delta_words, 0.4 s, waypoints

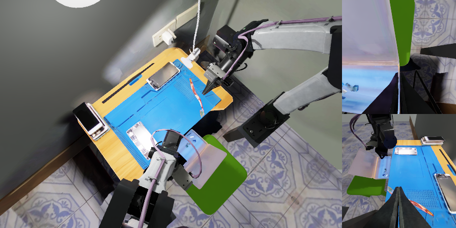R 129 574 245, -61 54 -58, -69 1 72, 0. L 25 734 -34, 27 94 -20, -69 4 -72, 2. Camera 707, 0 96 27, 100 0 0

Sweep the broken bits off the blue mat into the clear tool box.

R right 0 L right 23 up 5 near 17 tipaway 1 ccw 1 tipright 1 close 2
